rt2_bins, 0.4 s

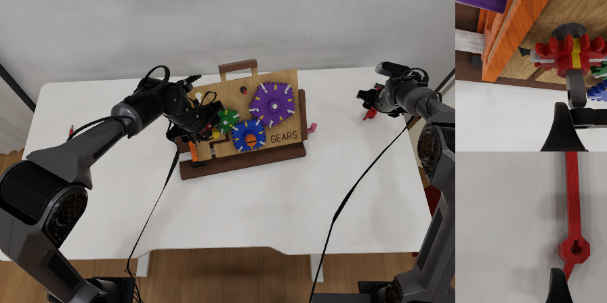R 513 -389 82, 38 -16 -91, -39 -92 0, 42. L 379 89 198, 18 -25 -95, 40 -87 30, 48. Camera 14 -10 873, 41 6 -91, 2 -100 -6

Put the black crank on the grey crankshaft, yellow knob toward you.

0 128 128 128 128 128 128 148 132 129 125 128 128 128 244
